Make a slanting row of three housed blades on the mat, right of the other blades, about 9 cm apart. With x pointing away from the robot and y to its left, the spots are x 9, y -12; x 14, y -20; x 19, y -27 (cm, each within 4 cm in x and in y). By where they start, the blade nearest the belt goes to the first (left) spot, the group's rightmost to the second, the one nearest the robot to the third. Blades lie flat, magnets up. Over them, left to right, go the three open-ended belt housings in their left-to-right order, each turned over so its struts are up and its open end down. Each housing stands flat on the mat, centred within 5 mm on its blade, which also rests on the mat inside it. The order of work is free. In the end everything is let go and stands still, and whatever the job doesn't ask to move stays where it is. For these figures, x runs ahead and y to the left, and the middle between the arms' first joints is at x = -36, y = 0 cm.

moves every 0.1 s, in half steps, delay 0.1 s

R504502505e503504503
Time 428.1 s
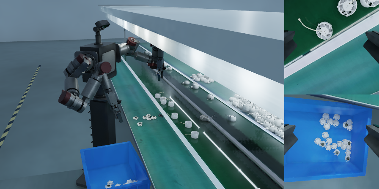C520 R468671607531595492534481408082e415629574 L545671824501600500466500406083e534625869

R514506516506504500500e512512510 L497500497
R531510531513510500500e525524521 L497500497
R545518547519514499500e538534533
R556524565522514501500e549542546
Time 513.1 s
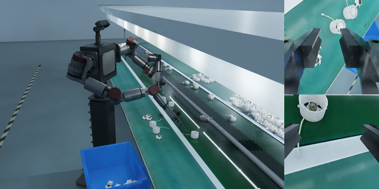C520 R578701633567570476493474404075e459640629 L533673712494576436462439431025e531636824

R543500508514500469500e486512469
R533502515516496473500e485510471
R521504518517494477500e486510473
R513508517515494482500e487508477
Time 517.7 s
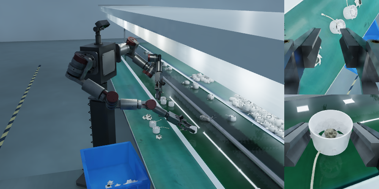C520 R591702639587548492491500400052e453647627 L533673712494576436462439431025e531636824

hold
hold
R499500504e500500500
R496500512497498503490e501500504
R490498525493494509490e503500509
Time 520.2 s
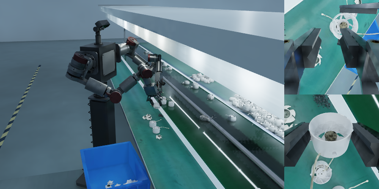C520 R531682699532590530591479466051e458641649 L533673712494576436462439431025e531636824

hold
hold
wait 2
R500500500500500500505 L499502496
L498506494
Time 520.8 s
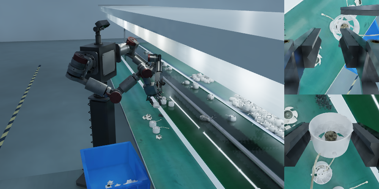C520 R530681700532590531592479466051e458641649 L533673712494576435462438431025e531636824

L498510488
L496514484
L496516482
L495516481
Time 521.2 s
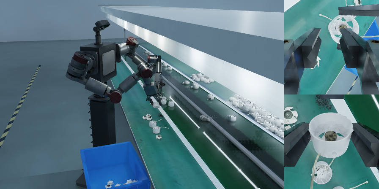C520 R530681700532590531592479466052e458641649 L533675709494576435462438431025e530637822

L493518481500502500500
L494518483
L496518484
L498518484
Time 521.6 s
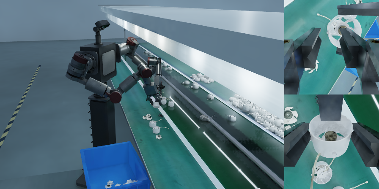C520 R530681700532590531592479466052e458641649 L532678705494576435461438431025e529638820

L497514486
L497508491
Re498500511 L499504496500500500495
Re498500511 L500502500499500498495
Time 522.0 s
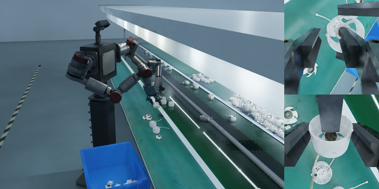C520 R530681700532590531592479467052e458641649 L531681703494576435461438431025e528638818

L500502500500500500489
L500502500500500500489
L500500500500500500491
L501500502500500500493
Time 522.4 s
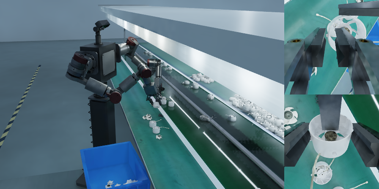C520 R530681700532590531592479466052e457641650 L531681703494576435461438431011e527638819

L500500500500500500495
L500500500500500500495
hold
hold
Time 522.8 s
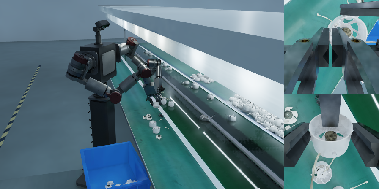C520 R530681700532590531592479466052e457641650 L532681703494576435461439431003e527638819

hold
L500500500500500500505
R500500500500500500523
R500500500500500500523
R500500500500500500515
hold
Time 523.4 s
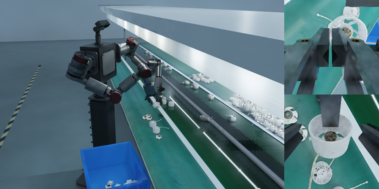C520 R530681700532590531592479467073e457641650 L532681703494576435461439431003e527638819

hold
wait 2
R499496496504500499500 L500500500501498502500
R498492494508498497500 L498500501501496504500
R494490489513496495500 L496498499503490508500
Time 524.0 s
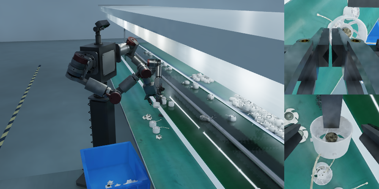C520 R530680700532589533592479467073e457642650 L532681703494576435462438431003e527638818

R493486486517496494500 L496498501502486510500
R493492488511498496500 L498498501501490508500
R494494489513498495500 L496498501502488510500
R495490491517498494500 L494496500501484515500
